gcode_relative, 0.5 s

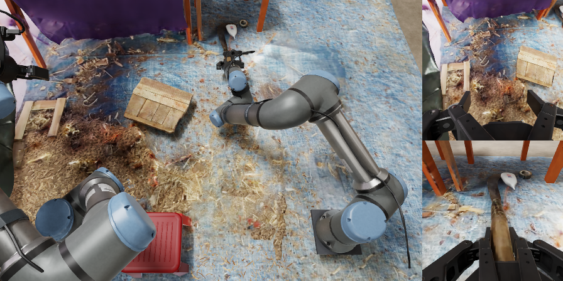R 829 -87 46, 84 7 -53, 9 -100 0, 32. L 370 530 477, 48 -1 -88, -1 -100 1, 88. Camera -152 17 1143, 44 -2 -90, 1 -100 2

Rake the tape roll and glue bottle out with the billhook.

T1 G91 G1 X-28.5 Y-10.4 Z0.4 A0.0 B0.0 C0.0 S0.0
